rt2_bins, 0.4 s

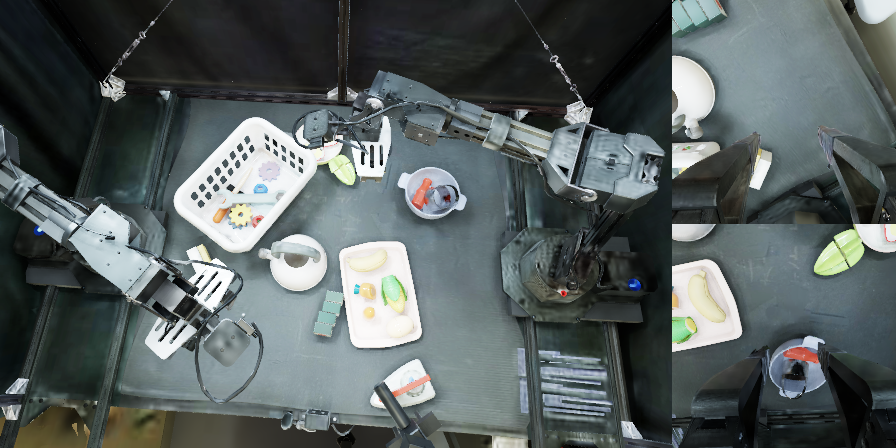R 141 -63 214, 2 3 -100, 100 3 2, 37. L -164 175 219, -9 -17 -98, -84 54 -1, 44. Camera -249 -24 942, 34 2 -94, 6 -100 0

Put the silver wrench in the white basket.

0 128 128 128 128 128 128 97 128 128 128 128 128 128 68
